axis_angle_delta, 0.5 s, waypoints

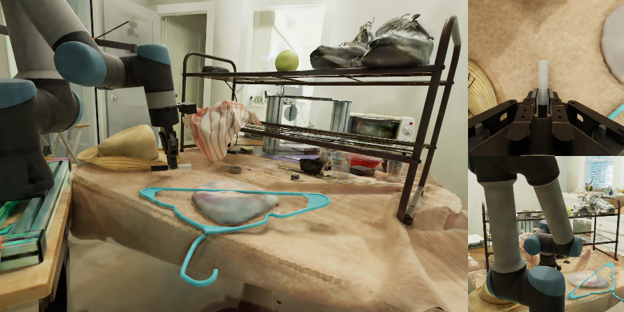R 351 4 47, 18 1 -98, 0 -100 -1, 14. Camera 183 -666 232, 47 85 -23, 88 -46 8

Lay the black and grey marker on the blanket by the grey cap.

position: -0.2 -0.1 -0.4; rotation: -0.13 0.92 -0.38 0.1; gripper: 0.0
